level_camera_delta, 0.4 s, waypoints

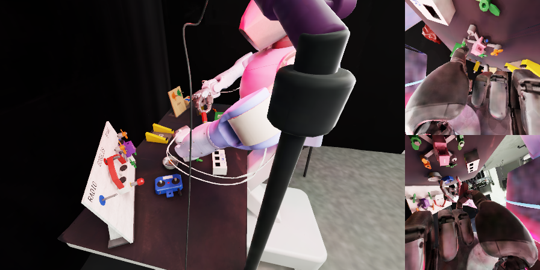R 7 422 859, 1 66 -75, 88 36 32, 17, tips -48 -76 197, -46 -102 197, -28 -75 101, -8 -76 93, 11 -84 84. L -49 513 717, 26 82 51, -78 -13 61, 60, tips -55 61 198, -53 132 197, -28 79 96, -7 80 91, 13 87 82. Camera 597, 0 55 83, 100 0 0

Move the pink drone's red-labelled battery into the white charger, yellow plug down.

R512511466518481513493t500500500 L486494460486511519512t498496500i498505500
